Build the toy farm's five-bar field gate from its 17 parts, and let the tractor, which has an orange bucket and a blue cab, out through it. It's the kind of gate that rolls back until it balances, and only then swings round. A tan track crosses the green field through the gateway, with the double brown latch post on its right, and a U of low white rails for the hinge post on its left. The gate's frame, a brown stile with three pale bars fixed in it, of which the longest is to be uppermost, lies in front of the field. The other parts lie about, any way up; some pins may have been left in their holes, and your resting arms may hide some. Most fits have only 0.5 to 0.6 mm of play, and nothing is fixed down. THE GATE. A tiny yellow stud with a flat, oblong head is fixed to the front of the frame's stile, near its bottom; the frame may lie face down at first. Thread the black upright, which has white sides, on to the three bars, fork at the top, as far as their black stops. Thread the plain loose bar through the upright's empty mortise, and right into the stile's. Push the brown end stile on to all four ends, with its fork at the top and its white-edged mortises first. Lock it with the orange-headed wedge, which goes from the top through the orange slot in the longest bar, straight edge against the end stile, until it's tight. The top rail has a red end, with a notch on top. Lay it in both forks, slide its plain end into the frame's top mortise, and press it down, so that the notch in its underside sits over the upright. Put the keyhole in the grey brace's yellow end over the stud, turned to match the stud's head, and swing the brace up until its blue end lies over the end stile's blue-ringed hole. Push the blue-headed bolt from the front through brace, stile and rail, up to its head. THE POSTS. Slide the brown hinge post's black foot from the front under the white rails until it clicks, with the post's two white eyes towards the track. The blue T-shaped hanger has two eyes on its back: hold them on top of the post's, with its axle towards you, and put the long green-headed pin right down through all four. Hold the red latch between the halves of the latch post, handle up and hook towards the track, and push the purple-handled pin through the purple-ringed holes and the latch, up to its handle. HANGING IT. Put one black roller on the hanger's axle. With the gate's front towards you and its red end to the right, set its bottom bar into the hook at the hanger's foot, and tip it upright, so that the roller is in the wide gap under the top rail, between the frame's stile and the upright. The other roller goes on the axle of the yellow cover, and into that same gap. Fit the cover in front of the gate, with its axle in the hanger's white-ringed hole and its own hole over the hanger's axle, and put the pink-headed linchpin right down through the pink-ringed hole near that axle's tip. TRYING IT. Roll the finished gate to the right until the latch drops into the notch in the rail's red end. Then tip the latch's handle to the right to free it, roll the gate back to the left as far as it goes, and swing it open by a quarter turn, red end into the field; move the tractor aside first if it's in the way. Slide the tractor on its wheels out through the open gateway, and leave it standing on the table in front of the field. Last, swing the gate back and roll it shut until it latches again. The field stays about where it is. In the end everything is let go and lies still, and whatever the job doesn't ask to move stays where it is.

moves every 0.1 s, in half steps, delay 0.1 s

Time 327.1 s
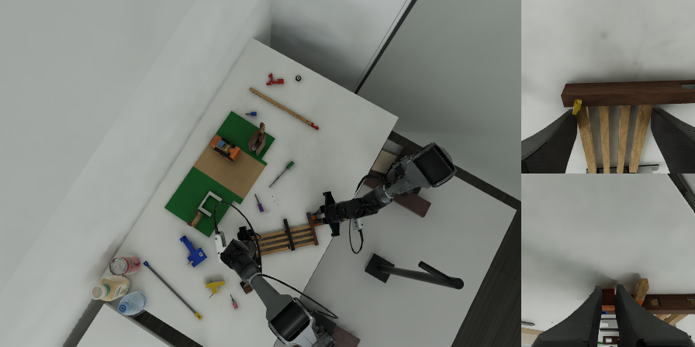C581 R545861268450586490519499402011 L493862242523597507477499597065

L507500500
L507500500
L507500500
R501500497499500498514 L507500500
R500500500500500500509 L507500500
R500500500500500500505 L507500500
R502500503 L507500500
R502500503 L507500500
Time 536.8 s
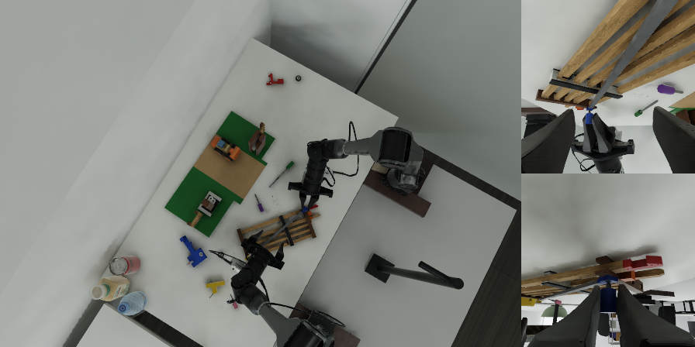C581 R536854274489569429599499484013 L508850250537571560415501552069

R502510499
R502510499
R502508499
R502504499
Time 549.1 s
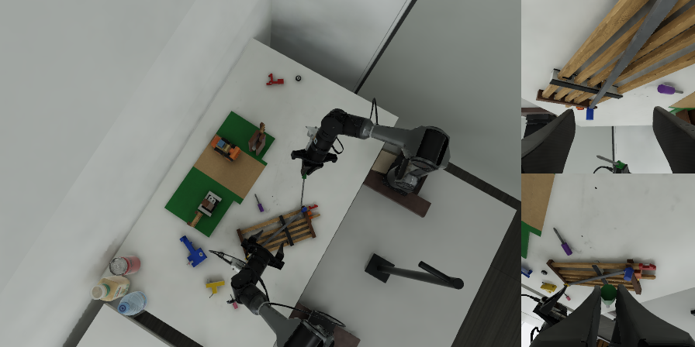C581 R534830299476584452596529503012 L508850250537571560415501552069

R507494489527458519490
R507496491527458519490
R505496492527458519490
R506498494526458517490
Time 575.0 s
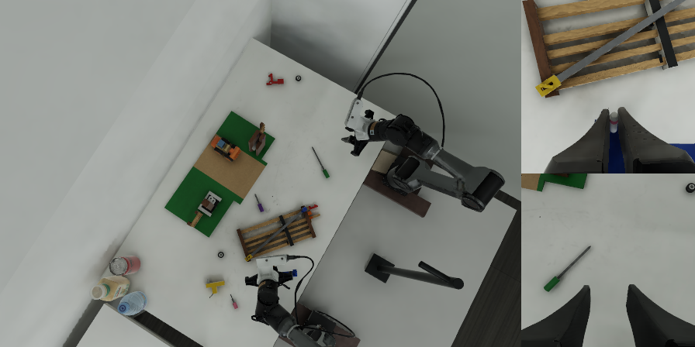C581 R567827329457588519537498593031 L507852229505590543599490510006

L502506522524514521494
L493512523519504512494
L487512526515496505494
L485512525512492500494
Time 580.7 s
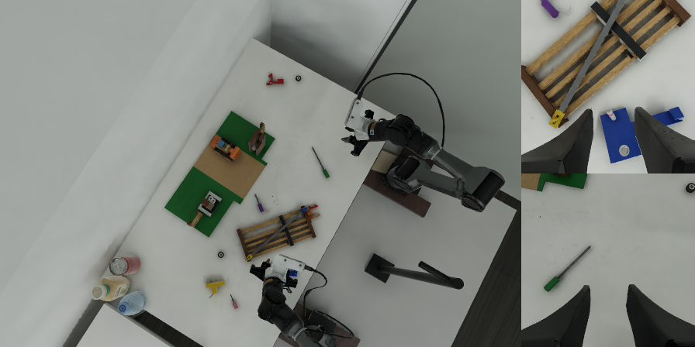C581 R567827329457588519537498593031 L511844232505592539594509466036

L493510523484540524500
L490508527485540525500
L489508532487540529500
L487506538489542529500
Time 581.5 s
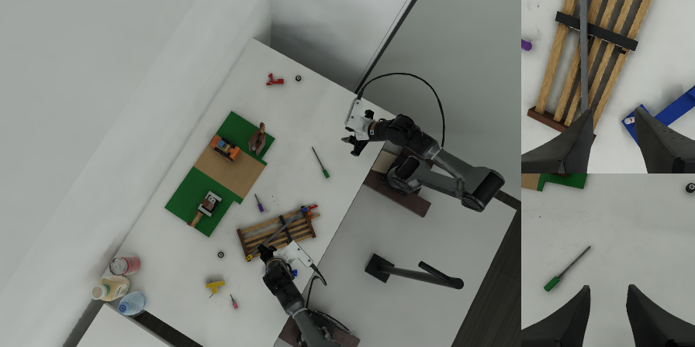C581 R567827329457588519537498593031 L511846238498598522568518429036

L491502540498534524500
L491502547497540530500
L493502555498546532500
L494500561499546533500
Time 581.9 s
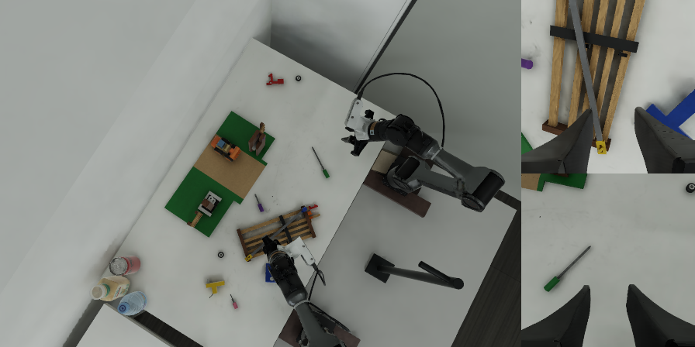C581 R567827329457588519537498593031 L512847242493598518552519417036

L497498567500548532500
L499496570503548533500
L503494572505550532500
L508492577505550532500
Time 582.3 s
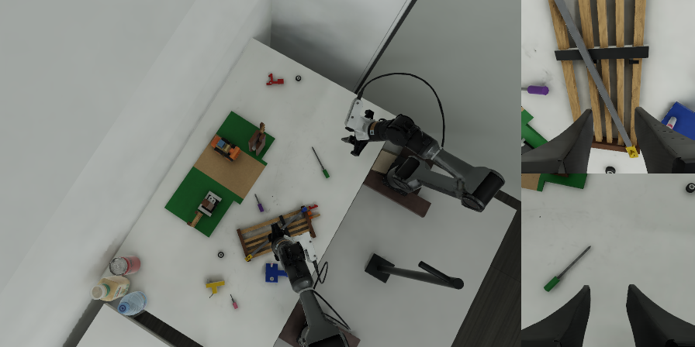C581 R567827329457588519537498593031 L513848249484597516529520406036

L514490580506552534500
L517490580508552533500
L523488582508552533500
L526486584509552532500
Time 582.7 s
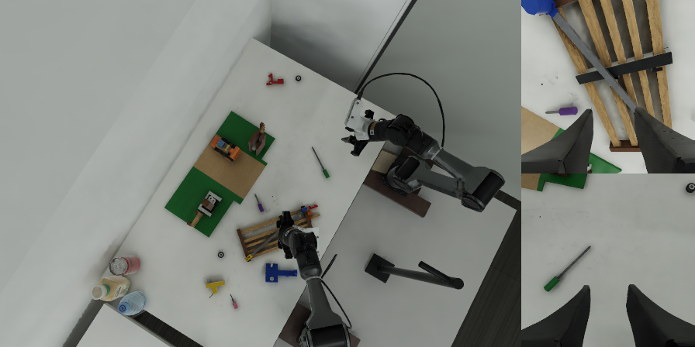C581 R567827329457588519537498593031 L516849258476595518502519402036

L535486586511554531500
L540484588511556531500
L547482588513556530500
L552480588513556530500
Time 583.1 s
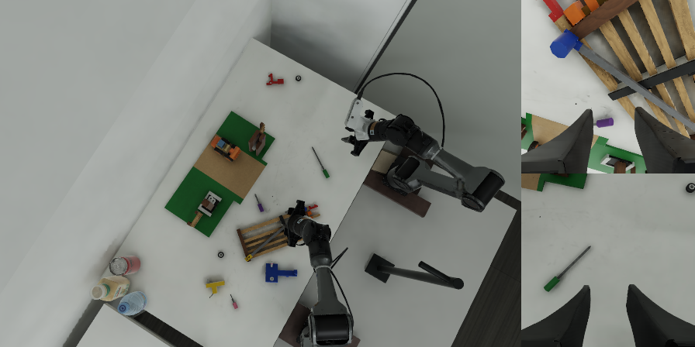C581 R567827329457588519537498593031 L521850266469592523479517404036

L558478587515556529500
L562478586515556529500
L570476584516558528500
L575476584516558528500
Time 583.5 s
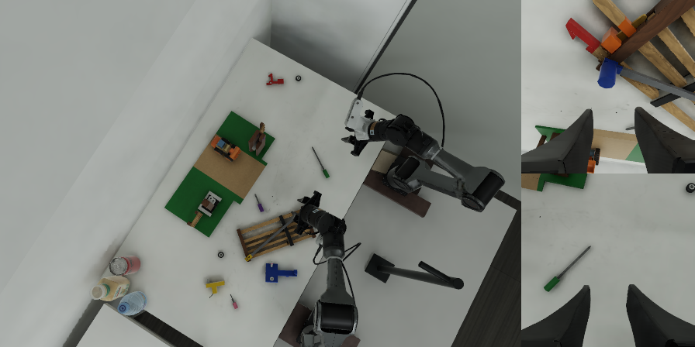C581 R567827329457588519537498593031 L530851277464588532451512413036

L556474564515544521500
L560472562516544519500
L568472564517546520500
L560470558515542517500
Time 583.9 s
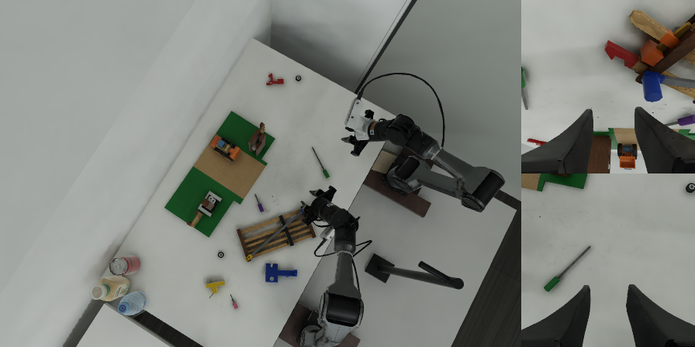C581 R567827329457588519537498593031 L538852283463584540436508423036

L569470559516544519500
L573470557517544518500
L568468553516542516500
L566470549517540513500
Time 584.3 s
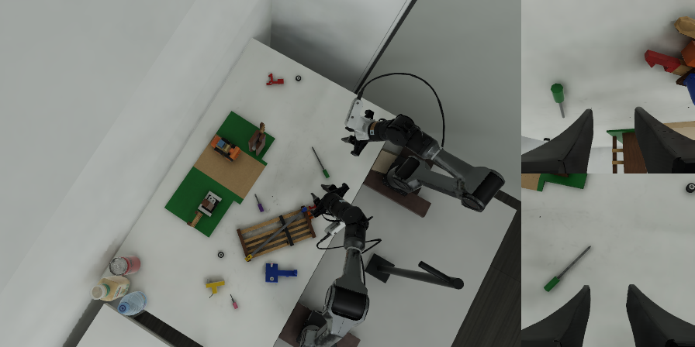C581 R567827329457588519537498593031 L548854290464580548422503437036

L560468546517536513500
L556468544516534511500
L551466540515530510500
L536468537515524505500
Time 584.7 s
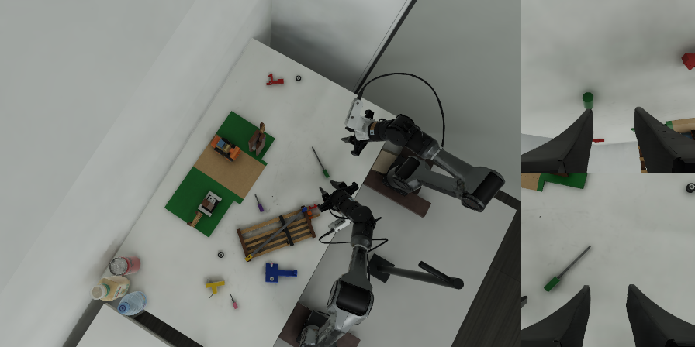C581 R567827329457588519537498593031 L555855294467578553415499447036

L526470536515520505500
L516472535514518504500
L514472536514516504500
L511470535514514501500
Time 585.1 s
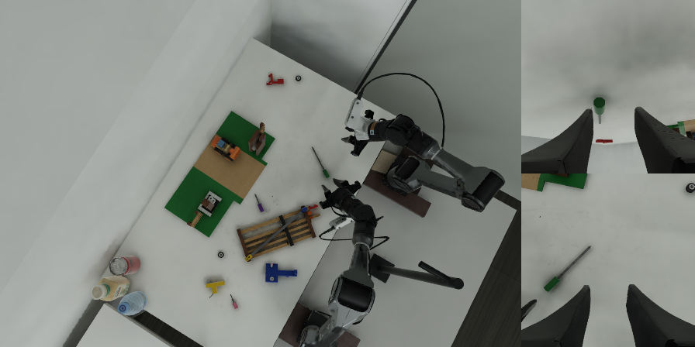C581 R567827329457588519537498593031 L557857296468577555413498451036

L511470535514512501500
L511466531514512501500
L509460527514512501500
L511456526514512501500
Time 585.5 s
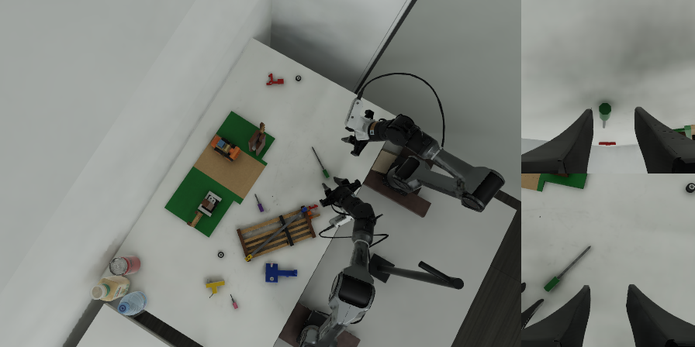C581 R567827329457588519537498593031 L557860297468577555413499452036

L511456523514512501500
L511456523514512501500
L511456523513512502500
L511460519513510502500
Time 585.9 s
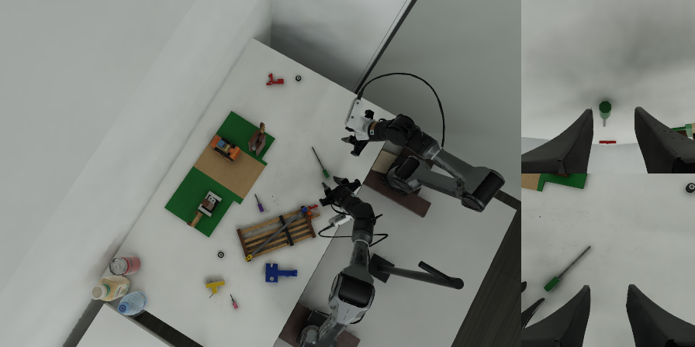C581 R567827329457588519537498593031 L557859298469576557412499453036

L508468514510508501500
L504480507505504501500
L501492502
hold
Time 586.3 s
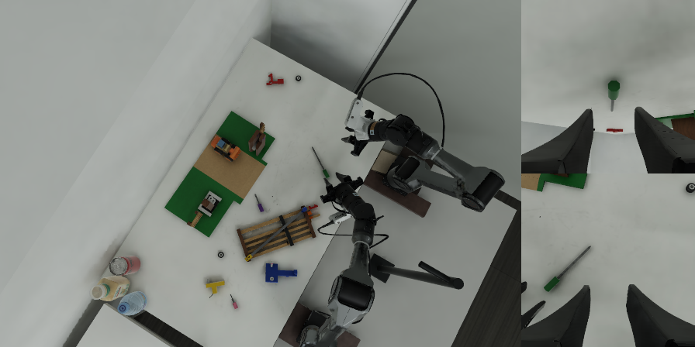C581 R567827329457588519537498593031 L558854301470573561410501456036

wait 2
L498514504
L494524510
L496524509
L494530510
L492530510497500499500
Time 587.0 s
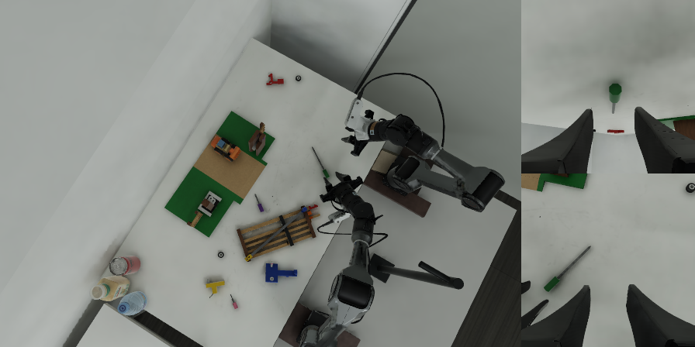C581 R567827329457588519537498593031 L558856302471573562410501457036

L492528510
L492524510
L493522509
L493522509
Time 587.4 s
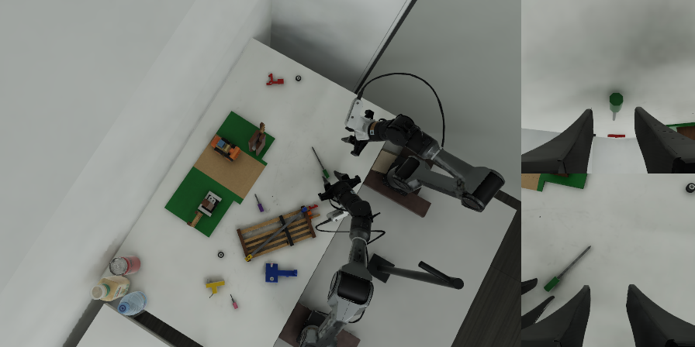C581 R567827329457588519537498593031 L557859303472574561410501457036

L493524509
L493522509
L496518505
L495512503
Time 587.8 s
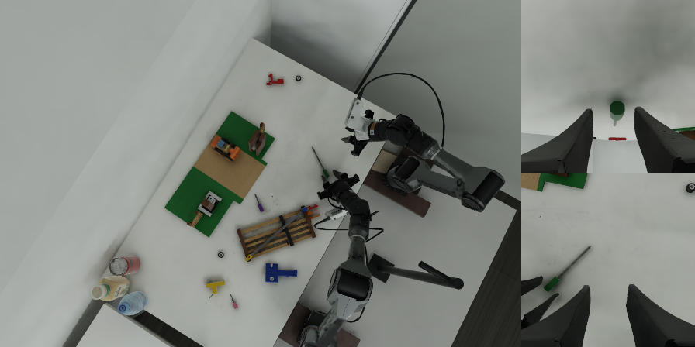C581 R567827329457588519537498593031 L557862304472574561410501457036

L497508502
L497508502
L496506500500498500464
L496508500500498500464
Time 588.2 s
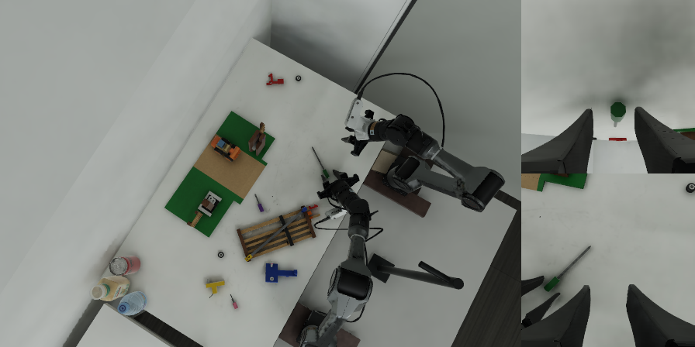C581 R567827329457588519537498593031 L557862305472574562410501457028

L497506499500498500479
L497506499498500501488
L499506498498500501488
L499506498498500501488
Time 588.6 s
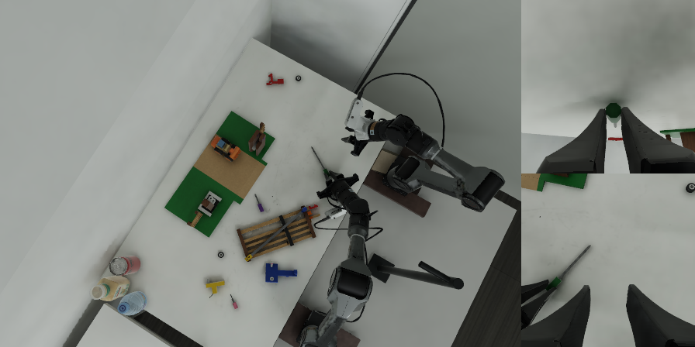C581 R567827329457588519537498593031 L557862305472573562410501457012

L498504497
L498504497
L499504498
L499504498
L499504498
L499504498
L499504498
L499504498
L499504498
L499504498
L499504498
L499502498
L499502498
L497486495
L496470493497498502490
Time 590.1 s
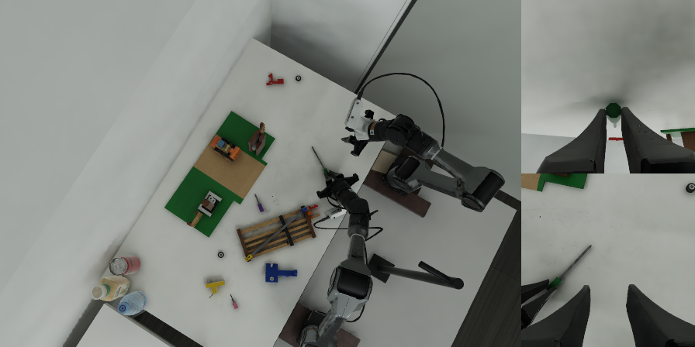C581 R567827329457588519537498593031 L557862305472573562410501457012

L485450497501490497490
L472432503506480490490
L468430509512474486490
L470430516517476485490
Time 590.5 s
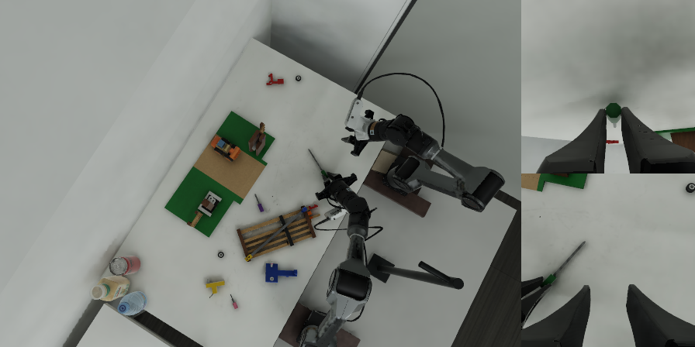C581 R567827329457588519537498593031 L554860304469576557413501451012

L476438514517478485490
L479442515519478484490
L470438516521470481490
L460430519524464477490
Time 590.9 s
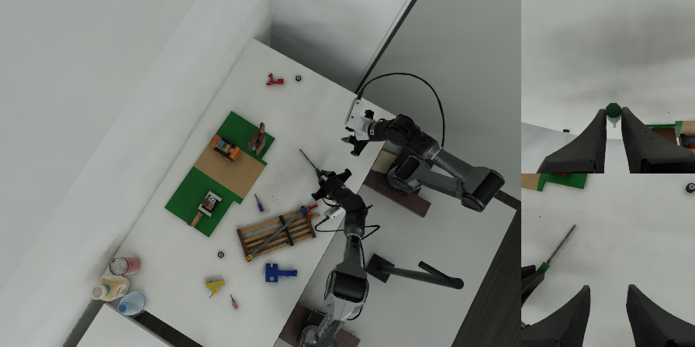C581 R567827329457588519537498593031 L549856304466575556420509440012

L453428518525460476490
L452426517527460475490
L453430514527460475490
L453430514529460474490
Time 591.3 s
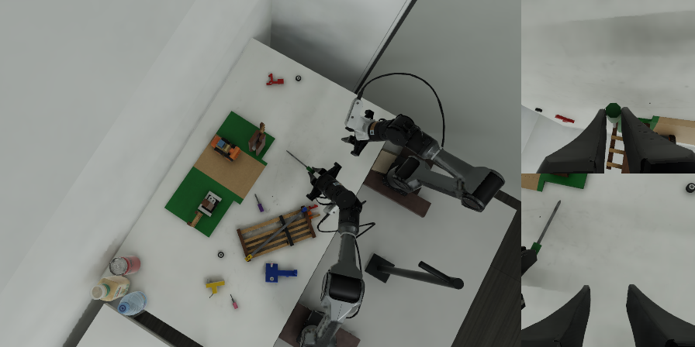C581 R567827329457588519537498593031 L542851306463575555435521427012

L453430514529460474490
L454430513530460476490
L453430511530460476490
L455430510531460475490
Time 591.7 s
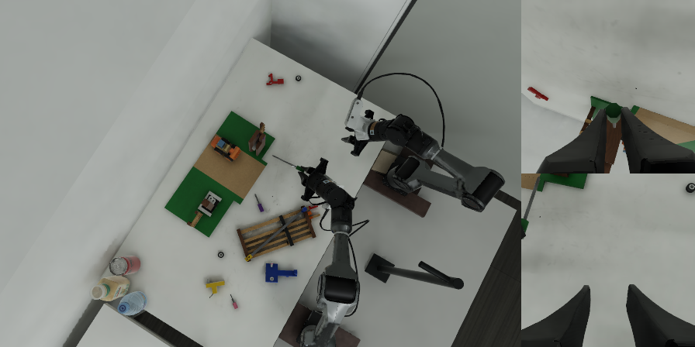C581 R567827329457588519537498593031 L532846306458575552461536416012

L455428510531460475490
L454428509532460476490
L454428509532462476490
L454428509533462478490
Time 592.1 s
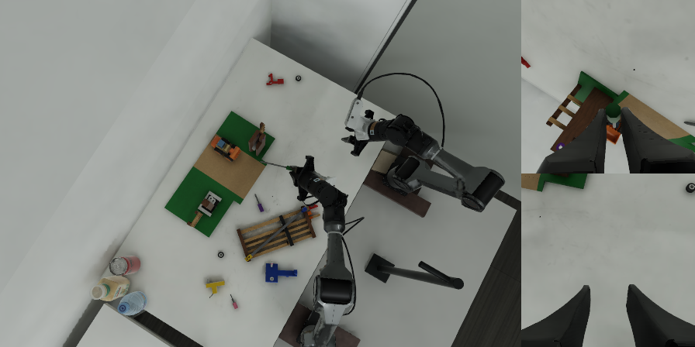C581 R567827329457588519537498593031 L524842306455575549487549414012

L453430507533462478490
L455428506535462477490
L455428506535462477490
L454428504535462477490
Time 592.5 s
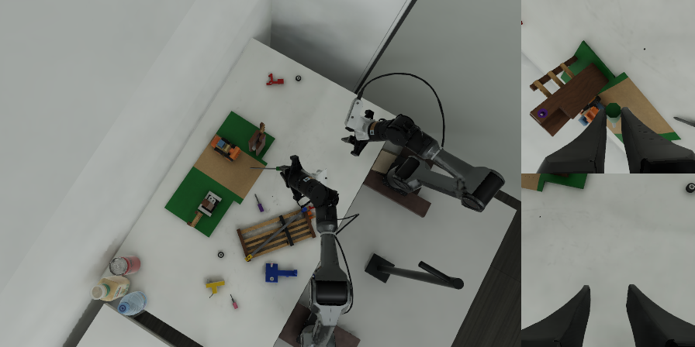C581 R567827329457588519537498593031 L516838305452575546513558419012

L455428503536462479490
L455428503536462479490
L472436507530476487490
L476436507530478487490
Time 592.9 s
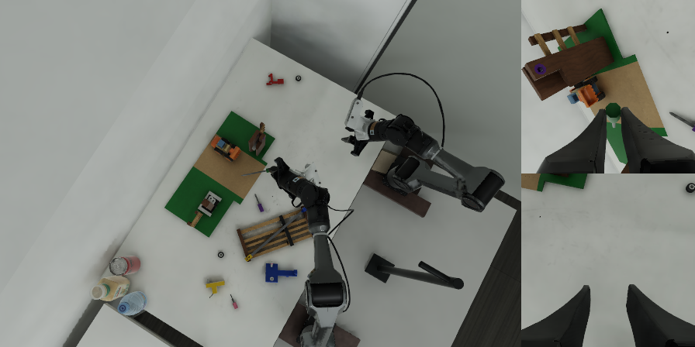C581 R567827329457588519537498593031 L507834304450575543537563432012

L478438506529480490490
L476436507531478489490
L482440508525486492490
L486440511524488493490
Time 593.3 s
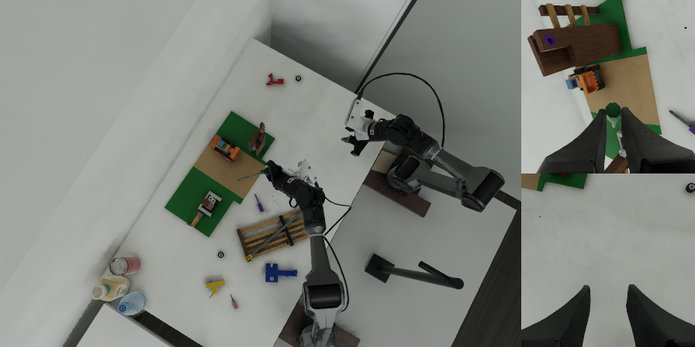C581 R567827329457588519537498593031 L503831303449575542549565442012

L488442512523492496490
L487442510523490496490
L486444511523490496490
L486442511525490495490
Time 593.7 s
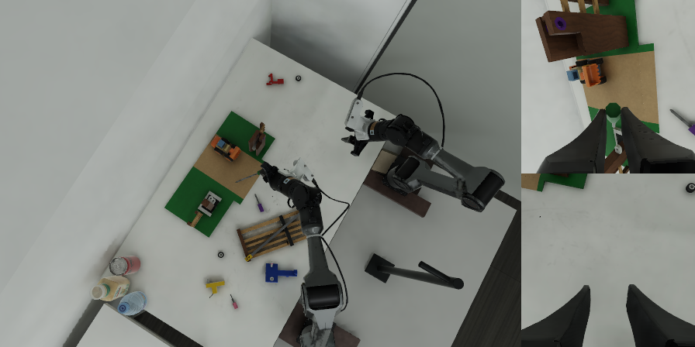C581 R567827329457588519537498593031 L501830302449575541555565448012

L486442511525490495490
L491444512522494498490
L496446514519498501490
L502448515518502503490
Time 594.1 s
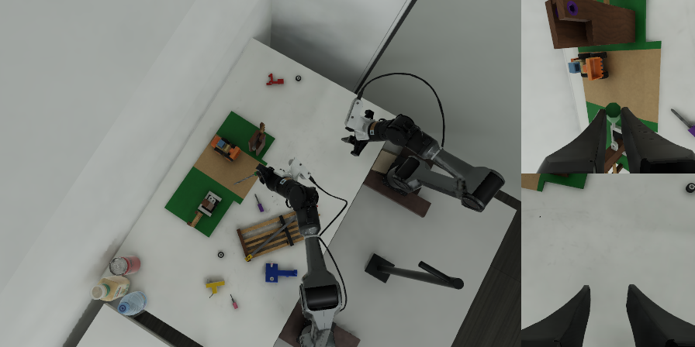C581 R567827329457588519537498593031 L499829301448576540561565455012

L502448515516502504490
L502450515516504504490
L503450517516504504490
L502456515514504504490
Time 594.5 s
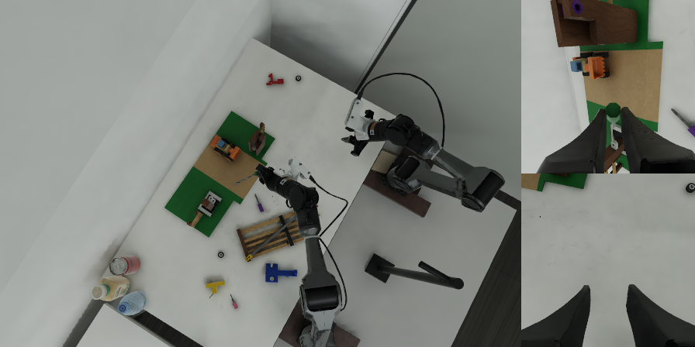C581 R567827329457588519537498593031 L498828301448576540561566456012

L502470515511504503490
L502484511505502501490
L501494506
hold
